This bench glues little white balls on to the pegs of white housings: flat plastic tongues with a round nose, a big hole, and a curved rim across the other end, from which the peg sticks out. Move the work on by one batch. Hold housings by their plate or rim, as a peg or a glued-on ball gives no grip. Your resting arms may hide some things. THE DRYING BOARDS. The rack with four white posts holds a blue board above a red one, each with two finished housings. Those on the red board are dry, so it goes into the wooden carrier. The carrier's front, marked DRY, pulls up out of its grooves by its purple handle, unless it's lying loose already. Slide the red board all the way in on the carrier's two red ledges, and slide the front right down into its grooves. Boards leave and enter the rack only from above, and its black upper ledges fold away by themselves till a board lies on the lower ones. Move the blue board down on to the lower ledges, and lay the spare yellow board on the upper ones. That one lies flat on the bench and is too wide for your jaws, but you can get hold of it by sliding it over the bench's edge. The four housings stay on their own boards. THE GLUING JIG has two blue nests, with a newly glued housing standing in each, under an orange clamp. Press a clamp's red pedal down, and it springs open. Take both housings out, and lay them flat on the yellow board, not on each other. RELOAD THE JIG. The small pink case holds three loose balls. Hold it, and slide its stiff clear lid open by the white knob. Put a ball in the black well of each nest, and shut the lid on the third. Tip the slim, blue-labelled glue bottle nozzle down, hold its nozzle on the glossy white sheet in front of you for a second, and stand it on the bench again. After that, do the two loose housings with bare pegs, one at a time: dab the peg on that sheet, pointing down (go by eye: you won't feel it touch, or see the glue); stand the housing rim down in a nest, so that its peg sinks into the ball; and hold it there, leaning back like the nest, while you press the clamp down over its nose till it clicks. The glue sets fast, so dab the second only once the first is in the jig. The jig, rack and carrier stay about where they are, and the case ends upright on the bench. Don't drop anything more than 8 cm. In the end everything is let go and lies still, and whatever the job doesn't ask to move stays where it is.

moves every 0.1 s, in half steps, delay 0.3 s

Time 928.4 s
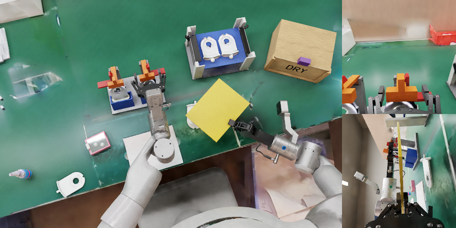C577 R544739300410500543500600500004e623688212 L480733339477512597597500523070e456707209

L499518502
L500514500
L500508500
L502494494
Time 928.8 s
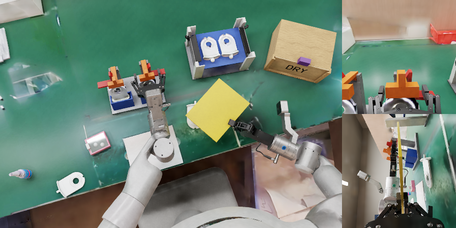C577 R544739300410500543500600500004e623688212 L479736340477511597597500523070e457707210

L501482490e480496497
L505490474e479498486
L507500467
L507506473
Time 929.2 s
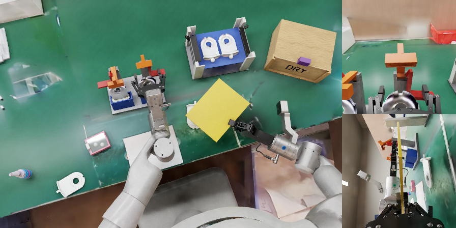C577 R544739300410500543500600500004e623688212 L479735340477511597597500524070e457707210

L503514482
L501518488
L501522488
L502520492
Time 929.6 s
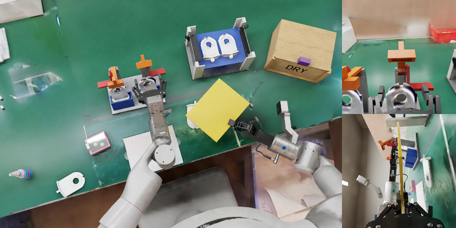C577 R544739300410500543500600500004e623688212 L480735335477512597597500524070e454707207

L501516496
L502516499502500501500
L502514499
L504514499
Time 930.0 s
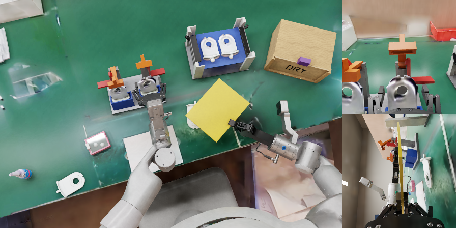C577 R544739300410500543500600500004e623688212 L480738333477511597597500524070e454707206

L502512501
L502510501502500501500
L502504501
hold
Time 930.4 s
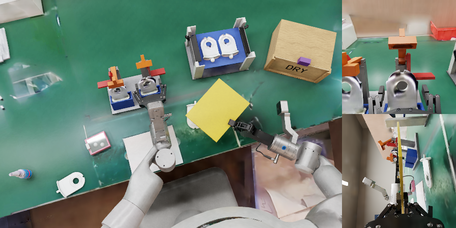C577 R544739300410500543500600500004e623688212 L480740333476510597597500524070e456707207

hold
hold
L500498500499502502460
L500500500500502500460
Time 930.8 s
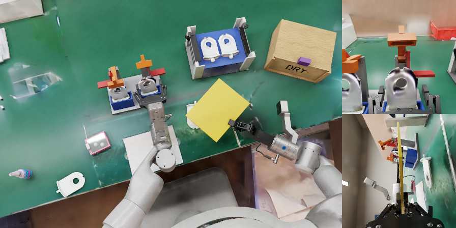C577 R544739300410500543500600500004e623688212 L480742333476510597597500524070e456707207

L500500500500500500460
L499500502500500500460
L499500502500500500460
L500500500500500500460
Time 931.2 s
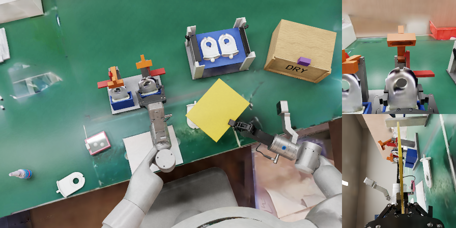C577 R544739300410500543500600500004e623688212 L480742333477510597597500523052e456707207

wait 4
L498478506
L497458512
L496442499498504501490
L498442485495508505490
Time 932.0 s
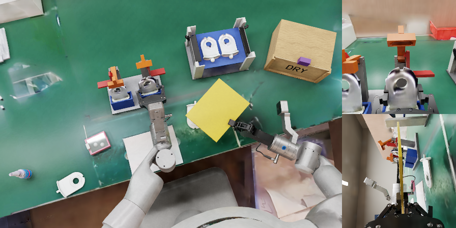C577 R544739300410500543500600500004e623688212 L481741333477510597597500523052e455707207

L498464477487516509490
L500488477480524511490
L498498477477528515490
L497496481477528515490
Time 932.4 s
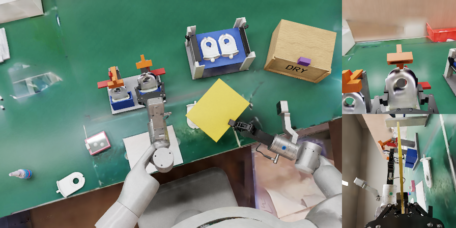C577 R544739300410500543500600500004e623688212 L481732332481514597598504519052e449706204

L497494481477528515490
L499492481477526515490
R470500494500490500497 L498492485482524512490e459476498
R441502489498480499497 L499492487485520510490
